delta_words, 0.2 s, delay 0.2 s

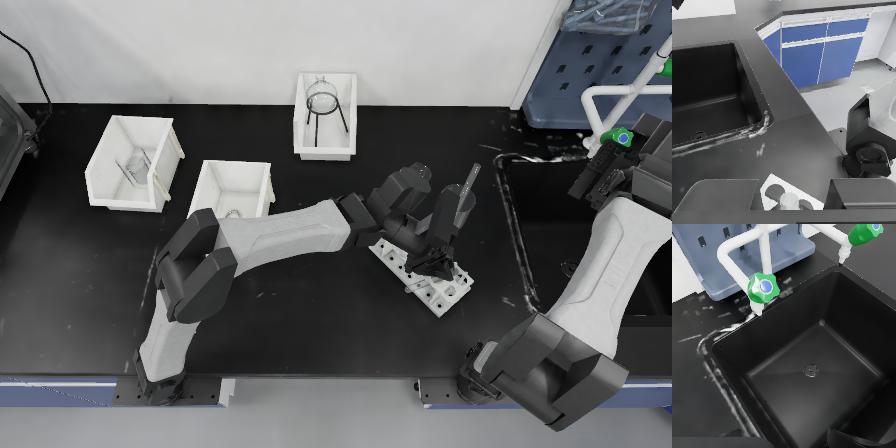R 465 593 397, 48 65 60, 78 0 -62, 74. L 206 697 312, 85 41 -33, -35 -2 -94, 12. Camera 827, 0 86 52, 100 0 0

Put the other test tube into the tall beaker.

R right 0 tipaway 0 close 1 L right 8 up 30 away 12 tipnear 2 cw 1 tipright 12 close 12
